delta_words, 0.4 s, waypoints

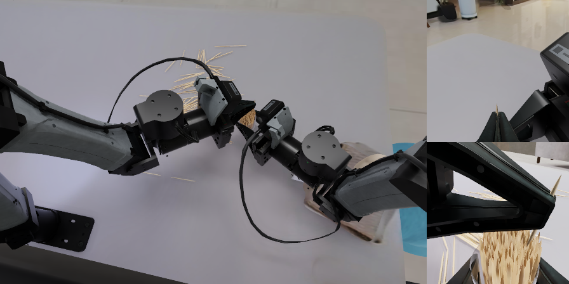R 24 512 248, -69 14 71, 72 0 70, 38. L 26 459 254, 88 20 43, 44 -1 -90, 2. Camera 550, -9 93 36, 100 10 0

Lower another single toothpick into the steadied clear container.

R right 1 down 2 near 1 tipnear 1 tipright 1 close 7 L left 1 down 6 near 1 tipleft 1 close 1
